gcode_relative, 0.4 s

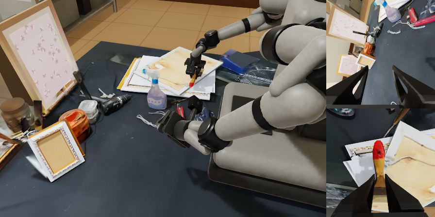R 367 -344 97, -1 0 -100, 100 -7 -1, 25. L 353 250 271, 67 -49 -55, -70 -19 -69, 60. Camera 199 784 814, 22 -73 -64, -96 -29 0

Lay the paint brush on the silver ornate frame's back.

T1 G91 G1 X16.9 Y-56.5 Z-7.4 A-0.2 B0.2 C-0.9 S0.0
T2 G91 G1 X0.0 Y0.0 Z0.0 A0.0 B0.0 C0.0 S59.6
